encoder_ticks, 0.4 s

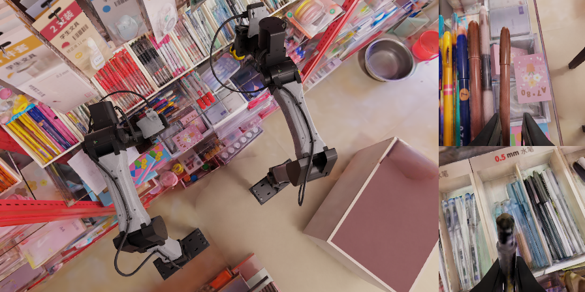R joints -18 85 88 -26 -9 7, 445 -349 116, 92 -13 -38, -21 -96 -17, 10. L joints -16 112 122 -85 36 77, 363 26 18, 5 -62 -78, -99 9 -14, 18. Camera 62 7 802, 18 -13 -98, -59 -81 0
1838,3019,3054,1754,1941,2126,10,1870,3318,3436,1083,2454,2928,18

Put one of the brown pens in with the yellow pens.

1836,3023,3096,1704,1940,2124,0,1867,3326,3441,1084,2448,2928,17
